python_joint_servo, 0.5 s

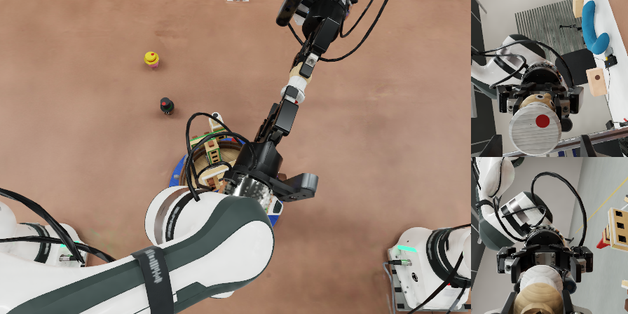R joints 6 30 22 -93 56 60 -52, 317 -119 400, -92 39 -2, 12 22 -97, 42. L joints 23 -26 -101 -125 95 130 -36, 270 -86 396, 93 -37 -2, 7 23 -97, 69. Camera 0 1 849, 32 1 -95, 1 -100 0
right.servo_j([0.108, 0.528, 0.376, -1.621, 0.983, 1.052, -0.908])
right.gripper.move(0.042)
left.servo_j([0.396, -0.452, -1.768, -2.181, 1.663, 2.274, -0.629])
left.gripper.move(0.069)

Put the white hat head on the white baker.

right.gripper.move(0.003)
left.servo_j([0.434, -0.498, -1.790, -2.156, 1.699, 2.293, -0.659])
left.gripper.move(0.070)
